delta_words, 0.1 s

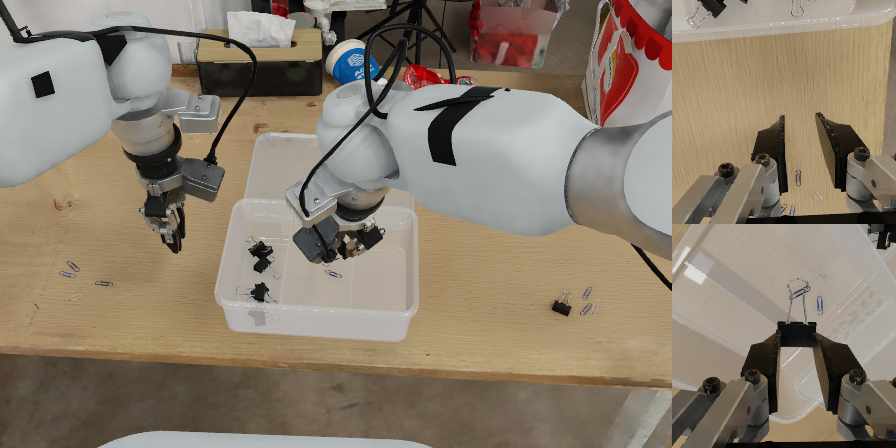R 23 740 606, -3 95 32, -63 -27 73, 24. L -207 750 621, 0 100 0, -7 1 -100, 20. Camera 865, 1 75 66, 100 -1 0

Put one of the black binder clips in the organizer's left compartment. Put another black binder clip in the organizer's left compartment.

R left 37 away 4 tipaway 2 ccw 5 close 24 L left 36 down 14 away 2 tipaway 0 close 1
